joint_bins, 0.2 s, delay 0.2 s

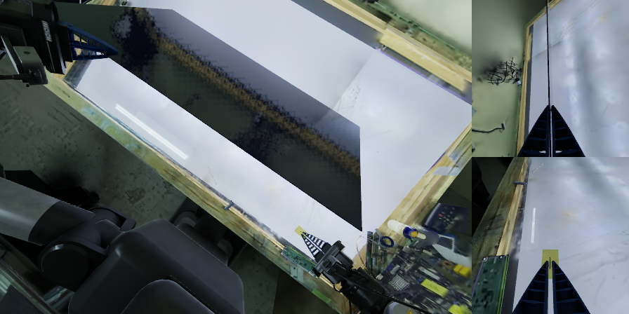R joints 6 -105 24 -106 16 -58 -32, 242 -252 11, 3 83 -56, 100 -3 1, 5. L joints 80 101 104 -76 -26 -85 21, 357 387 335, 50 -65 -58, -76 -1 -65, 3. Camera 351 18 714, -5 10 -99, 58 -80 -11

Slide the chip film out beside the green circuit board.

129 128 128 130 127 126 126 11 128 128 128 128 128 128 128 0
